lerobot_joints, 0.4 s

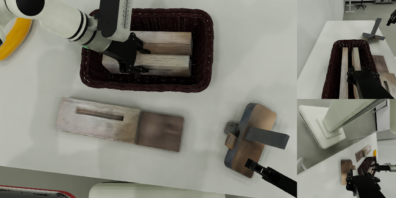R joints -28 45 -126 -105 153 35 -223, 147 -291 135, 38 57 -73, 31 67 68, 42. L joints -75 -114 117 26 -87 -65 70, 386 -46 90, -4 -46 -89, -100 7 1, 37. Camera 134 -200 850, 21 17 -96, 3 -98 -17
{"right_j1.pos": -27.8, "right_j2.pos": 45.2, "right_j3.pos": -126.2, "right_j4.pos": -105.1, "right_j5.pos": 152.9, "right_j6.pos": 34.8, "right_j7.pos": -223.1, "right_grip.pos": 70, "left_j1.pos": -74.8, "left_j2.pos": -113.6, "left_j3.pos": 117.4, "left_j4.pos": 25.6, "left_j5.pos": -86.8, "left_j6.pos": -64.5, "left_j7.pos": 69.7, "left_grip.pos": 62}

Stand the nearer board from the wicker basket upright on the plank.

{"right_j1.pos": -27.9, "right_j2.pos": 43.4, "right_j3.pos": -125.1, "right_j4.pos": -103.7, "right_j5.pos": 153.3, "right_j6.pos": 36.7, "right_j7.pos": -223.3, "right_grip.pos": 71, "left_j1.pos": -75.6, "left_j2.pos": -114.7, "left_j3.pos": 117.1, "left_j4.pos": 23.2, "left_j5.pos": -87.1, "left_j6.pos": -63.8, "left_j7.pos": 71.1, "left_grip.pos": 62}
